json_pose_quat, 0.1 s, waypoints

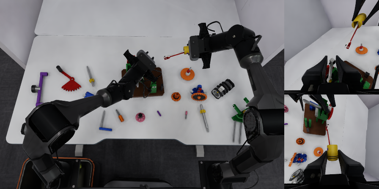R 458 -199 233, 40 40 -82, 86 15 49, 32. L 441 -29 199, 85 -42 -33, -53 -74 -42, 25. Camera -1 3 849, 39 -1 -92, 1 -100 2
{"right": {"position": [0.458, -0.199, 0.233], "rotation": [0.039, 0.580, 0.758, 0.296], "gripper": 0.032}, "left": {"position": [0.441, -0.029, 0.199], "rotation": [0.000, -0.729, 0.363, -0.580], "gripper": 0.025}}

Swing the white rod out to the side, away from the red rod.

{"right": {"position": [0.458, -0.200, 0.233], "rotation": [0.040, 0.583, 0.757, 0.293], "gripper": 0.000}, "left": {"position": [0.439, -0.002, 0.206], "rotation": [-0.107, -0.777, 0.243, -0.570], "gripper": 0.024}}
